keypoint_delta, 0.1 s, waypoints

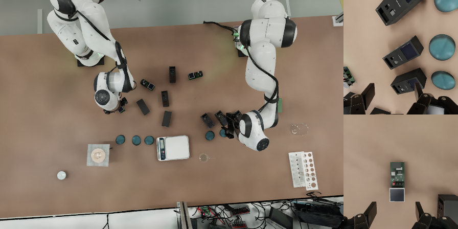R -313 1424 196, 0 100 0, 84 0 54, 69. L 308 1396 111, -32 88 36, 0 38 -92, 68. Camera 1525, 0 99 11, 100 0 0

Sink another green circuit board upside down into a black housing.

R499501500505501502498500497 L508501487465487515450459510
